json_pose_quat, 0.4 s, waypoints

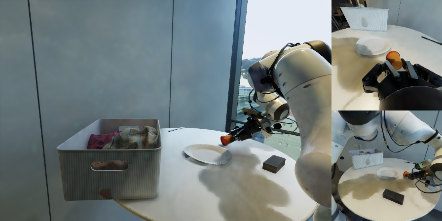R 448 -369 46, 52 71 -47, 81 -58 3, 48. Camera 35 477 339, 74 -65 -16, -66 -75 3
{"arm": {"position": [0.448, -0.369, 0.046], "rotation": [0.225, -0.760, -0.398, -0.462], "gripper": 0.048}}

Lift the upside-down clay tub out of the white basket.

{"arm": {"position": [0.450, -0.374, 0.040], "rotation": [0.224, -0.758, -0.380, -0.480], "gripper": 0.078}}
